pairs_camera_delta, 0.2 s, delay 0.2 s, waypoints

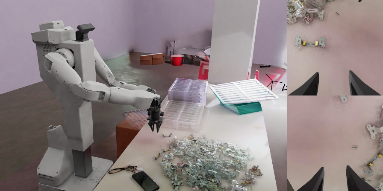R 80 235 1715, 1 94 34, 89 15 -43, 32. L 86 179 1877, 14 89 -43, -98 6 -19, 42. Base. Camera 912, 0 -94 -34

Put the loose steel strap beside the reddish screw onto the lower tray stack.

R: position x=+0 y=+0 z=+0 rotation rx=-0.2 ry=+0.2 rz=-0.2 grip=-1 | L: position x=-1 y=+1 z=+0 rotation rx=+0.0 ry=-0.5 rz=+0.1 grip=-1 | base forward=+19 left=-7 turn_left=+0.0
